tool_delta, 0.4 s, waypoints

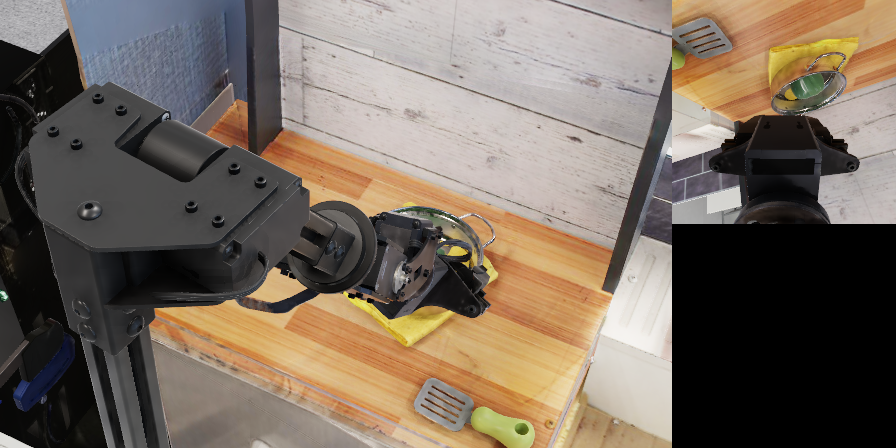R 84 603 498, 39 68 62, -69 -23 68, 39. Camera 684, 0 75 66, 100 0 0

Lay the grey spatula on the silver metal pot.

R509452479533523559499
